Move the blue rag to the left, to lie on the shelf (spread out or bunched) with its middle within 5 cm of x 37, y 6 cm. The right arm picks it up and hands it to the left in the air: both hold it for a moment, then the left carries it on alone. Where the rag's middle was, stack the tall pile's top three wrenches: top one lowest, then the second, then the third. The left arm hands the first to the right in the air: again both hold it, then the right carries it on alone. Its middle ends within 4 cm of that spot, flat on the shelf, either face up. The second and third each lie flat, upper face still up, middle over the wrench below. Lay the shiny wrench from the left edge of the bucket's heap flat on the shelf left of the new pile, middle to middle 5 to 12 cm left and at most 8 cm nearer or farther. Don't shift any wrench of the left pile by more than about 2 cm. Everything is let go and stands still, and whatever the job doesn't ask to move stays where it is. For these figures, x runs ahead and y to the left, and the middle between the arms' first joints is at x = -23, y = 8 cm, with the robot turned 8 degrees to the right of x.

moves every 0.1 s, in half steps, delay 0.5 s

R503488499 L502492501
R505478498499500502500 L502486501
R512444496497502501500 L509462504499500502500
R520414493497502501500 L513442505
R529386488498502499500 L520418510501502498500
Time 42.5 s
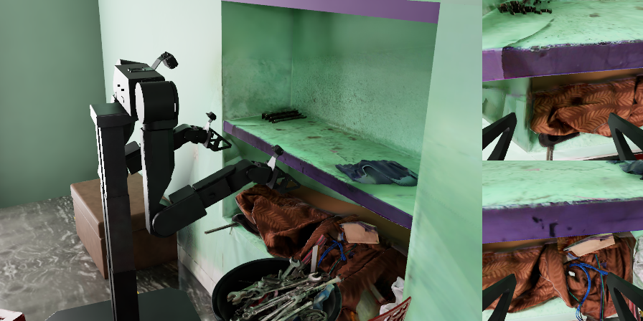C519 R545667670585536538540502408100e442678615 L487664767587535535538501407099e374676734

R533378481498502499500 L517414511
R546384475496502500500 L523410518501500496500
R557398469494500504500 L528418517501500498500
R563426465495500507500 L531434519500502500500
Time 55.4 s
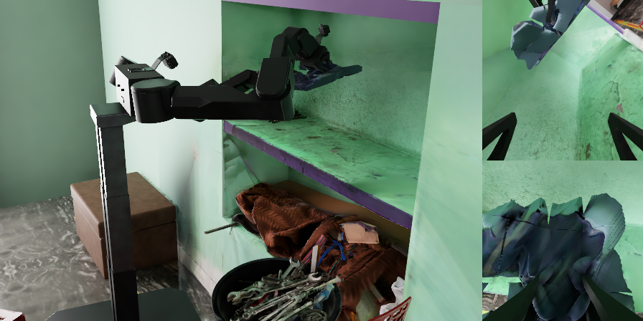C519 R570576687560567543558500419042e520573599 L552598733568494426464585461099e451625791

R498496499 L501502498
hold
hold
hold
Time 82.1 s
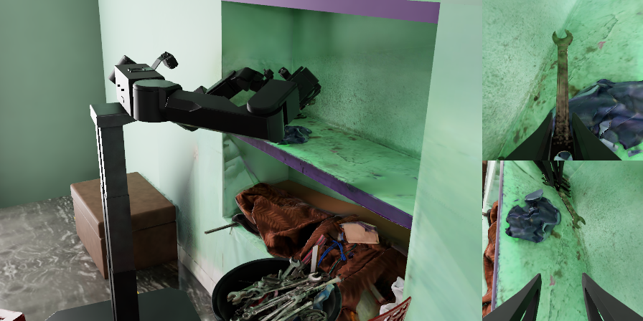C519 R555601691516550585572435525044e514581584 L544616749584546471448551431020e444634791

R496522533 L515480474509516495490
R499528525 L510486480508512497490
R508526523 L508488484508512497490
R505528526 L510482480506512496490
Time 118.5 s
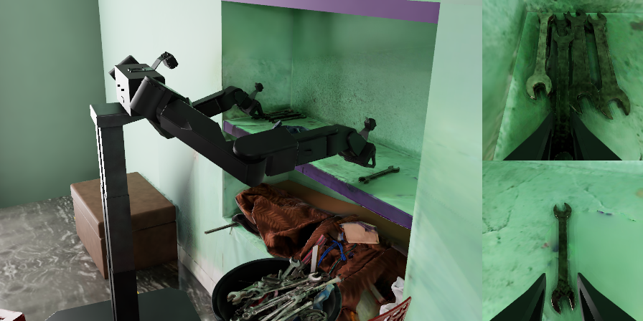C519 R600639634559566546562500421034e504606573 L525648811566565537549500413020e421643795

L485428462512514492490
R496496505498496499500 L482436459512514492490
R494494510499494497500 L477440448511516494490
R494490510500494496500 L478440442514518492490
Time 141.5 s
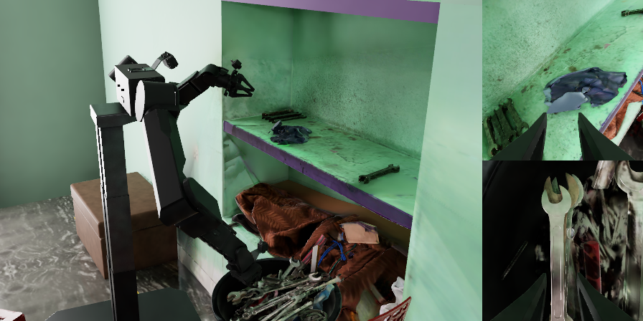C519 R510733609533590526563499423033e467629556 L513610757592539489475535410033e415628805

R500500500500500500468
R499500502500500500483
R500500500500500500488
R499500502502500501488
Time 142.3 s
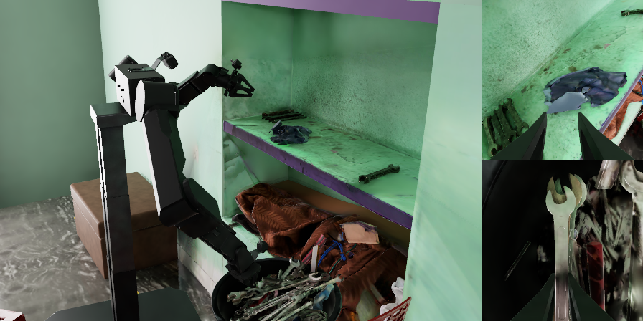C519 R509733610533590527564500423014e467629556 L513610757592539489475535410033e415628805

R499448504
R502418505
R508402507
R509382514
R508374518
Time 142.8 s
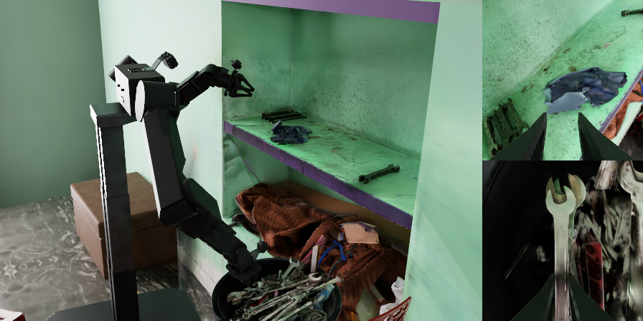C519 R509732610533591526563499423014e467628556 L513610757592539489475535410033e415628805

R512372524504496500490
R515374527
R528378533503496497490
R536380534
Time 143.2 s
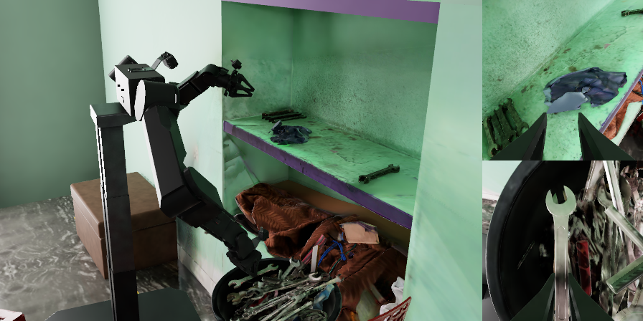C519 R510719609533591525562499422014e469618552 L513610757592539489475535410033e415628805

R548384542503498497490
R559380542505498493490
R562384544505498493490
R560388539502498494490e493498497
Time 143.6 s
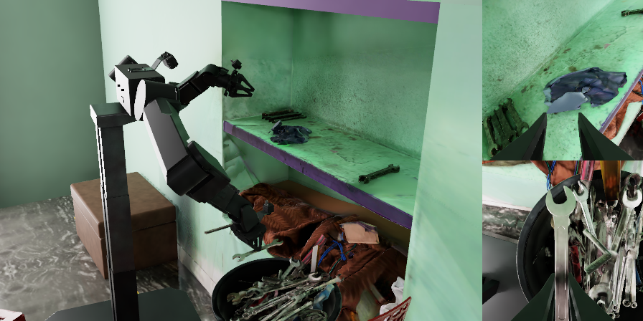C519 R513697611532591525562500421014e473601549 L513610757592539489475535410033e415628805

R563390546505498493490
R562396550507498494490
R566398552509498493490
R576396543506500491490
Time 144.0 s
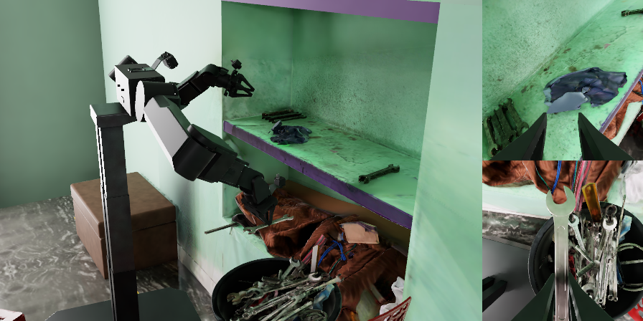C519 R522677616532592524561500420014e475592549 L513610757592539489475535410033e415628805

R585410536503502493490
R585422542505500493490
R575454538
R572470535
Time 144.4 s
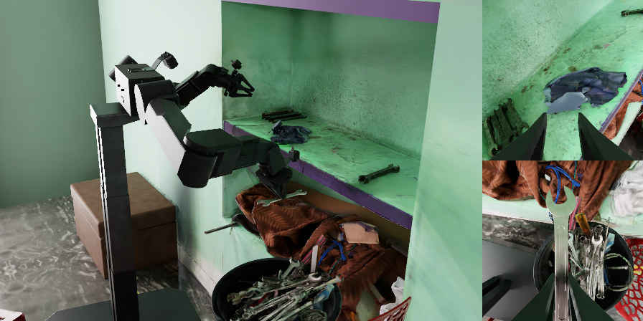C519 R533658623531592524561500421014e475597550 L513610757592539489475535410033e415628805

R564484529e554492538
R566488530e553480536
R566492524
R569498532
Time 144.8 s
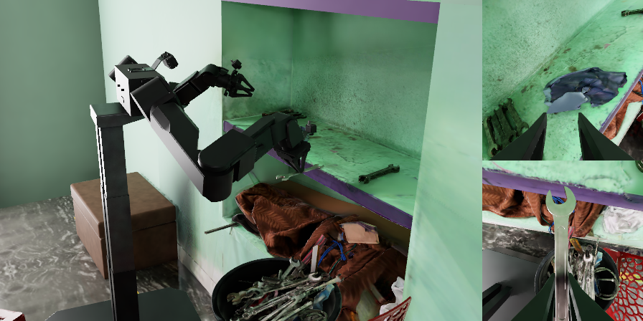C519 R548641631534591525562499422014e484608556 L513610757592539489475535410033e415628805

R542504525
R544500519e533476526
R557496518e538466530
R570488523
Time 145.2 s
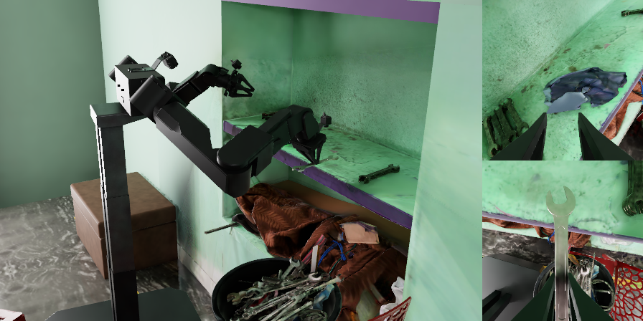C519 R560638637534590526562499422014e495609565 L513610757592539489475535410033e415628805

R547496518
R542506523
R555506524e535478542
R568500529e540470550
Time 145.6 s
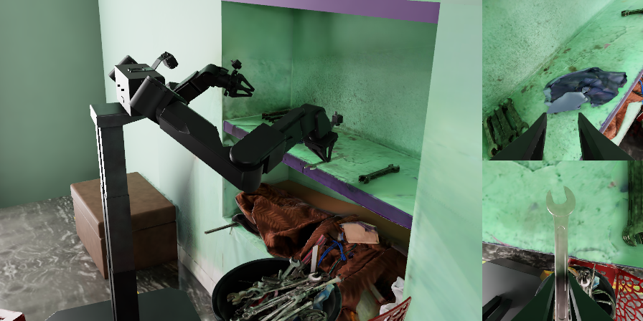C519 R570639644534591526563499422014e503610573 L513610757592539489475535410033e415628805

R562508529
R557520525
R547524518
R534522511
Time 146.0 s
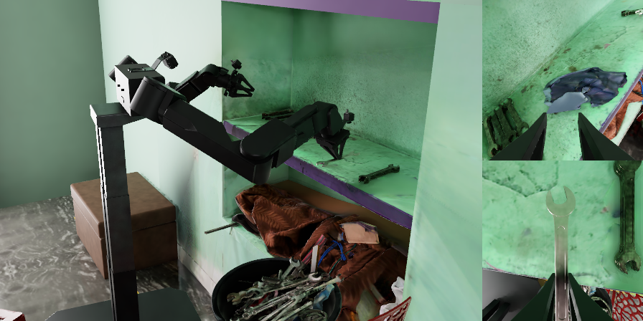C519 R580638649534590526562499422014e509608580 L513610757592539489475535410033e415628805

R529520503
R523520502e511488517
R517516505e509486514
R510510502
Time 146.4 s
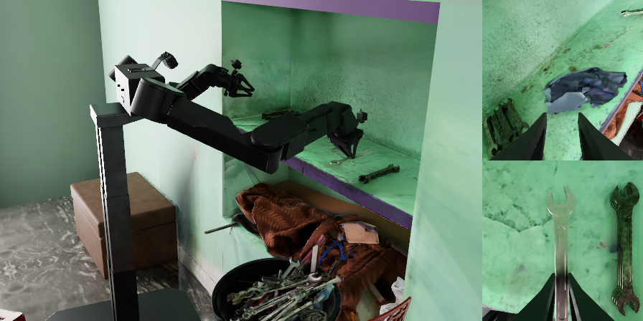C519 R591641656534590526562499422014e516605590 L513610757592539489475535410033e415628805

R507508503
R504510501
R503514503
R499516502
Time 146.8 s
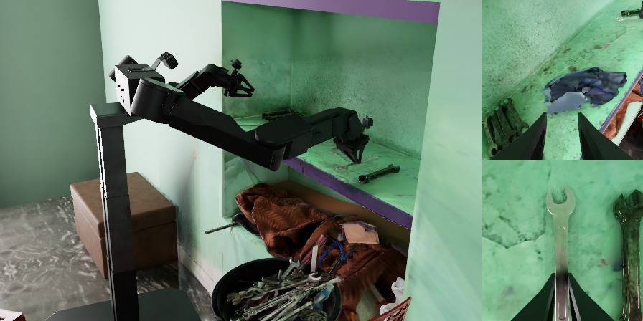C519 R596646657534591525562499421014e519605595 L513610757592539489475535410033e415628805

R500516500
R498512499
R498510499
R498506499
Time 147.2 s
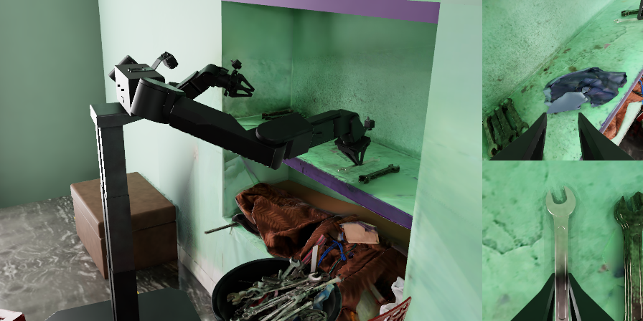C519 R598647658534590526561499421014e519604597 L513610757592539489475535410033e415628805

R498506499
R498506499
R498506499
hold
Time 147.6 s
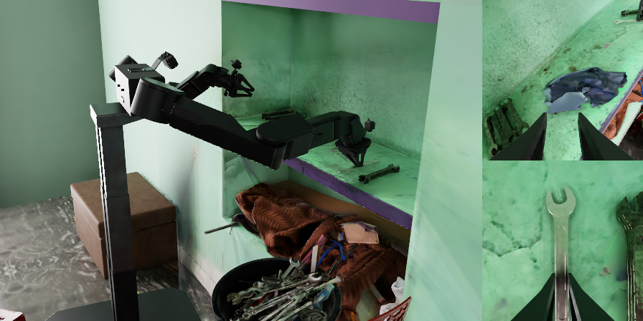C519 R598648658534590526561499421014e520604597 L513610757592539489475535410033e415628805

hold
hold
hold
R500500500500500500522
R500500500499500502522
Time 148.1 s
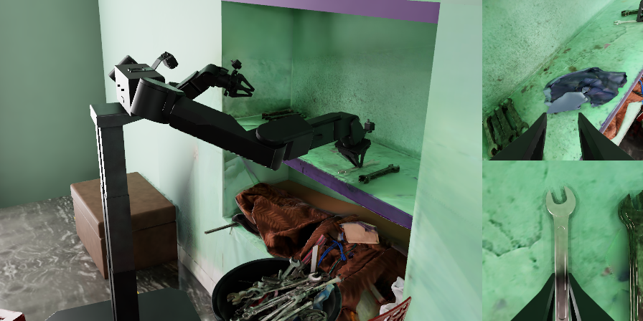C519 R598649658534590526561500421014e519605597 L513610757592539489475535410033e415628805

R500500500499500502518
hold
hold
hold
hold
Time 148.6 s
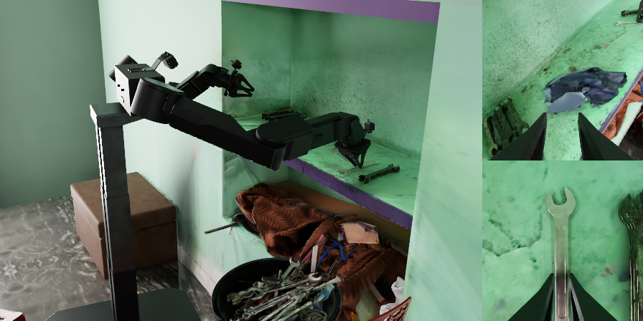C519 R598649658534590526561500421024e519605597 L513610757592539489475535410033e415628805

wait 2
R500494500
R500486500
R498468495
R497450492
R488430482
R482414469504500495500
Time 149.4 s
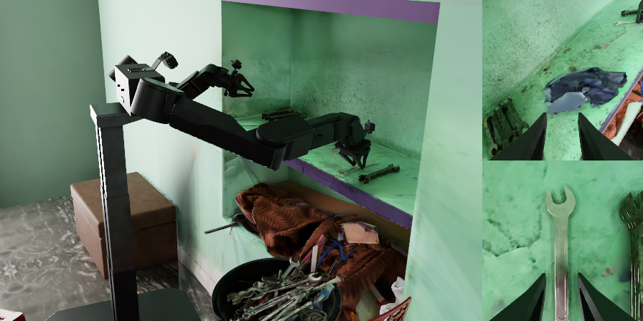C519 R598650658533591526561500421034e520605597 L513610757592539489475535410033e415628805

R480416458502500494500
R477424461502500494500
R480444475e483462461
R485458483e488462471
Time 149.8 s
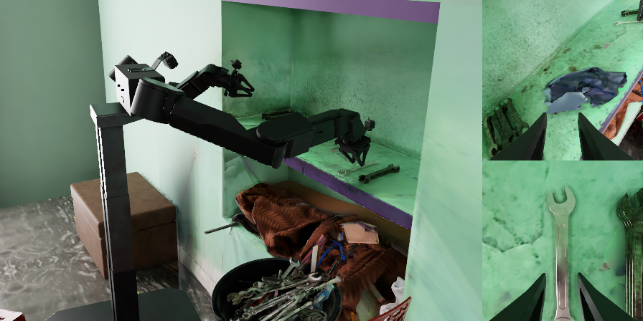C519 R597646658531592525561500421034e519603596 L513610757592539489475535410033e415628805

R492476486497498497500
R493492495
R494498498
R494496498
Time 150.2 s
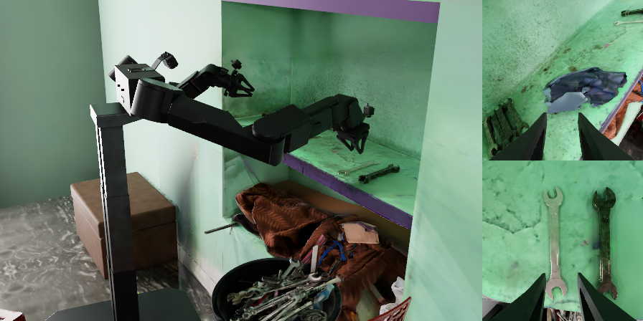C519 R593633651532591526560501420034e517598589 L513610757592539489475535410033e415628805

R494496498
R494498498
R495496496
R498498495
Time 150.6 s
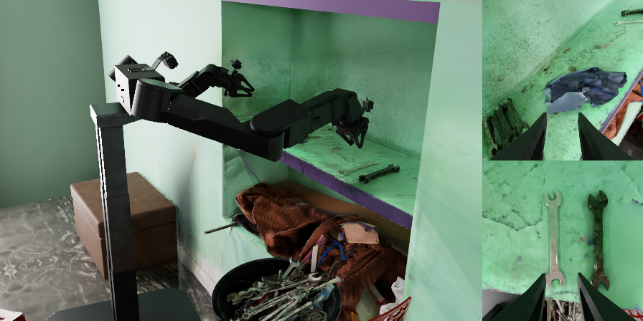C519 R592629649533591526560501420034e516594587 L513610757592539489475535410033e415628805

hold
hold
hold
hold
hold
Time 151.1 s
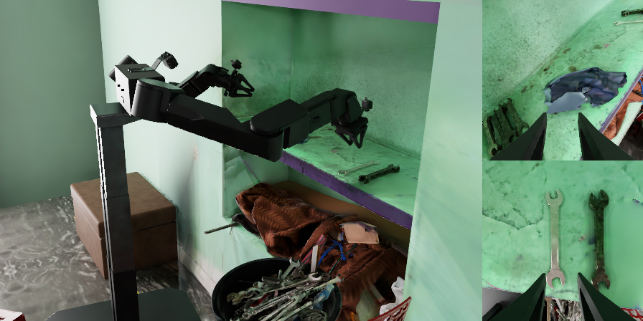C519 R592629649533591526561500421034e515594586 L513610757592539489475535410033e415628805

hold
hold
hold
hold
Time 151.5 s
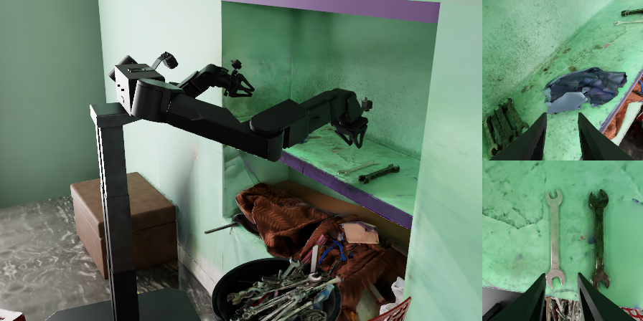C519 R592629649533591526561500421034e515594586 L513610757592539489475535410033e415628805

hold
hold
hold
hold
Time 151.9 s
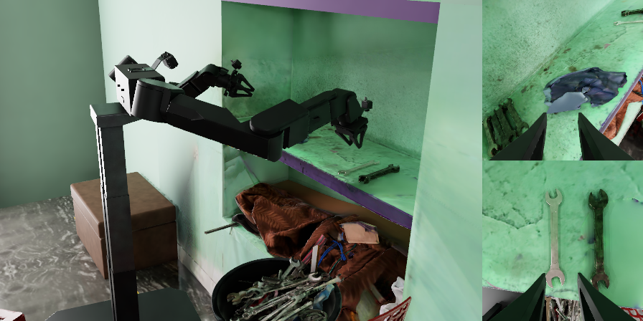C519 R592629649533591526561500421034e515594586 L513610757592539489475535410033e415628805

hold
hold
hold
hold
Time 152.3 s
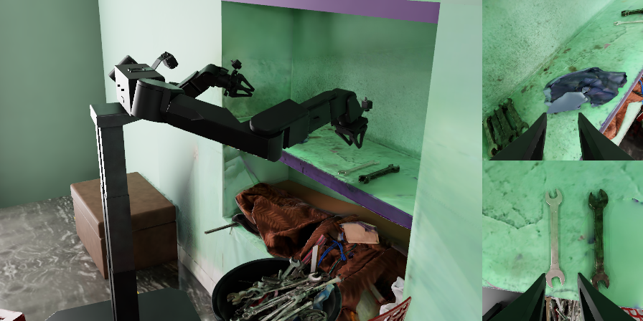C519 R592629649533591526561500421034e515594586 L513610757592539489475535410033e415628805

done
